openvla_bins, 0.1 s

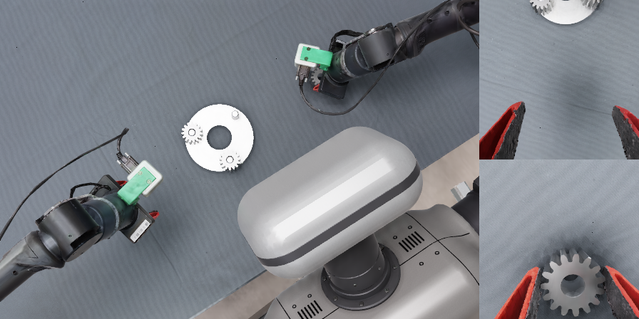R 167 -165 1227, -33 6 94, 26 -95 15, 42. L -173 72 1032, 24 -11 96, 73 68 -10, 65. Camera 1208, 0 -15 -99

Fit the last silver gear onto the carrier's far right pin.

129 127 121 127 129 128 73 128 128 128 128 128 128 171
